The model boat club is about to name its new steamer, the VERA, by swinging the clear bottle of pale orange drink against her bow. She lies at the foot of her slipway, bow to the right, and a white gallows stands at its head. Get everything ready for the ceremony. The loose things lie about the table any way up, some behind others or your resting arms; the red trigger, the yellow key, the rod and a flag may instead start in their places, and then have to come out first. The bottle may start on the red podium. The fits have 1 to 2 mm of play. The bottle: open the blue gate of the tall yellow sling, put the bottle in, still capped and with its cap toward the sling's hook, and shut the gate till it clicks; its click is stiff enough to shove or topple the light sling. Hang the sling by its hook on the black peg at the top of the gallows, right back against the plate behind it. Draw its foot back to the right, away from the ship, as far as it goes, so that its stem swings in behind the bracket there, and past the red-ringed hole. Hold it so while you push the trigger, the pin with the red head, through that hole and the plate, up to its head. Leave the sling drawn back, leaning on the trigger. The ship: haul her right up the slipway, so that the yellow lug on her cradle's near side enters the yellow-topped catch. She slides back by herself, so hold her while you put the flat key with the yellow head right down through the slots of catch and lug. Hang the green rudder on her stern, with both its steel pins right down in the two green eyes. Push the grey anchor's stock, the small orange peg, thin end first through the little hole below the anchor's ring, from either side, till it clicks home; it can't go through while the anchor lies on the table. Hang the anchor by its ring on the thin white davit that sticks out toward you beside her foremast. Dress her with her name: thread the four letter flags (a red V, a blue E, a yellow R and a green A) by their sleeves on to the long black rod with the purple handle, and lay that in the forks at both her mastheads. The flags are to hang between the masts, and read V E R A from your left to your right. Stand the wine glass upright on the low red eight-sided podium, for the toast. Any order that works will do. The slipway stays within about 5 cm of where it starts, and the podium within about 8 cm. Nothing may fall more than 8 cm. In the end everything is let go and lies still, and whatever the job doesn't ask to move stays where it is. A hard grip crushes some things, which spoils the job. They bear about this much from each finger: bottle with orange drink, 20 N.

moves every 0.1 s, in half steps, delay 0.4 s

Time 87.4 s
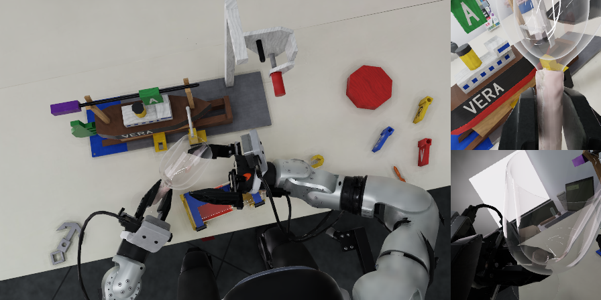C579 R484670275403478504492549587080e569666260 L474683271537515592585533460014e451667184

R484500507
R484498507
R482498507
R484498507
R491500506498500500500
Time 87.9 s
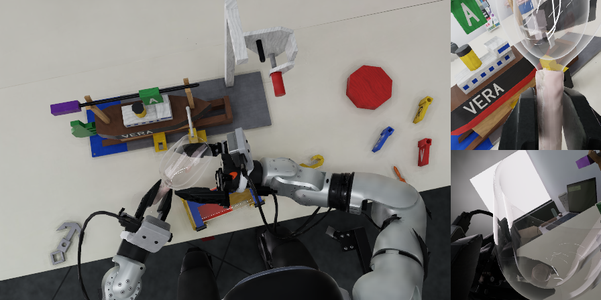C579 R479669275403478503492549587080e565667261 L474683271537515592585533460014e451667184

R493500507
R495498505
R495498503
R498500502500500500468
R498498502500500500468
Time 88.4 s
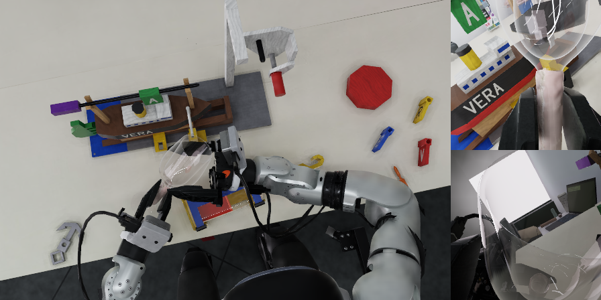C579 R476669275403478503492549587080e563667262 L474683271537515592585533460014e451667184

R498498500500498500480
R498498500500498500480
R498498500500498500480
hold
hold
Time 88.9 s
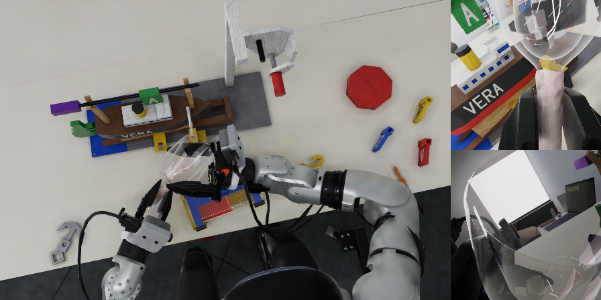C579 R476669276403478504492550586068e562667262 L474683271538515592585533460014e451667184

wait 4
L500500500500500500514
L500500500500500500514
L500500500500500500511
hold
hold
